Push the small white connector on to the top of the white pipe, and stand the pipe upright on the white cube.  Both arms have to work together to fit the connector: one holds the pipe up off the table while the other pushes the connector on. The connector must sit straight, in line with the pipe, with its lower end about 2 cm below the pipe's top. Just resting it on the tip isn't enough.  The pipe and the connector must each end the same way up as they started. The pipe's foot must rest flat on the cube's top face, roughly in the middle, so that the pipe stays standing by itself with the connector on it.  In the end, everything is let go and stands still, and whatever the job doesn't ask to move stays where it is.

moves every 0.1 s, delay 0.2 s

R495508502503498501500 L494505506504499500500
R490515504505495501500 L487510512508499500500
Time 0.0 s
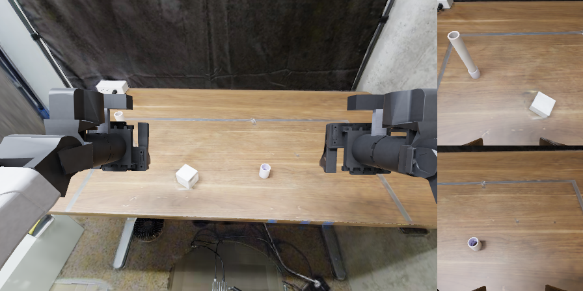C547 R569598325502566575600499498075 L447599329503567574600500496072

R482534502506491502500 L477524517512498501500
R475551500505488502500 L471541518512498501500
R469559498505485503500 L469549519512499501500
R468560497505484502500 L470551518511500501500
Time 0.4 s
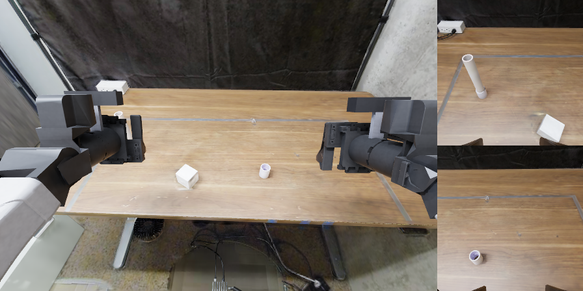C547 R567600330499555584600500501075 L441597338500550586600501500072

R468558497506484502500 L472552519511501500500
R468558497506483502500 L474557520510502500500
R469560498505483502500 L475562521509502499500
R469566499504483501500 L476562522509501498500
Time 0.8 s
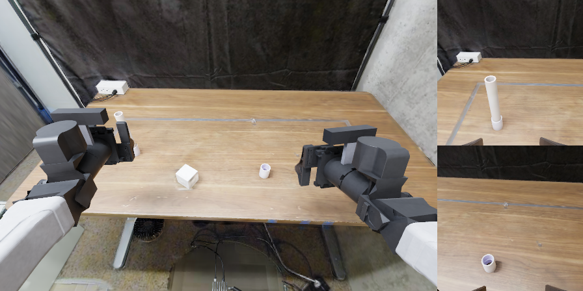C547 R558613334486539591599500516075 L429603349495523597600503505072

R470566500502484501500 L481557522507501497500
R473563500500485500500 L486554522505501496500
R478552500497488500500 L493544519502502496500
R482544500495491499500 L496536518498502496500
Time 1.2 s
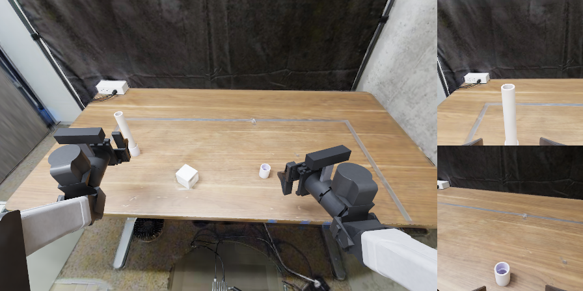C547 R549625340471523593595498530075 L419612361493500600600504507072

R487533497494494499500 L498521515498501496500
R490526497495496499500 L498507513
R494517497496497499500 L499506507
R495513496497498499500 L500510503498501498500
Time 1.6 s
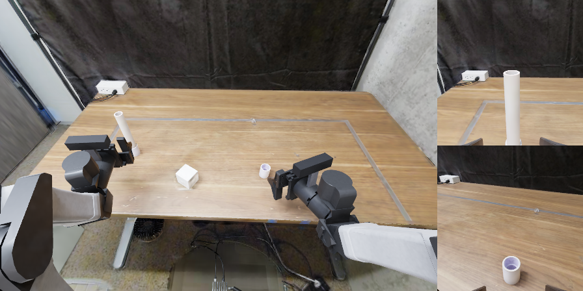C547 R545634343465523591593499537075 L417620367493498600600502507072

R496510496497498499500 L500513501497501498500
R496510496497498499500 L501513501497501498500
R497510496497498499500 L501512501497501498500
R497510496497498499500 L501512501497501498500
R497510496497498500500 L501513500497501498500
R497510496497498500500 L501513500497501498500
R497510496497498500500 L501513500497501498500
R497510496497499499500 L501513500497501498500
R498510496497499499500 L501513500497501498500
R498509496 L501511500497501498500
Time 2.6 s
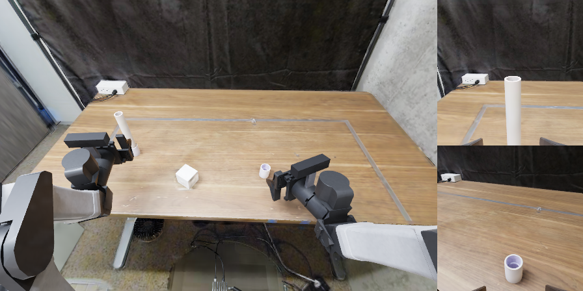C547 R544636343464524590593499537075 L417619368493497600600502507072

R499509496 L501507500
R499509497 L500504500
R498509497 L500503500
R499509496 L499503500
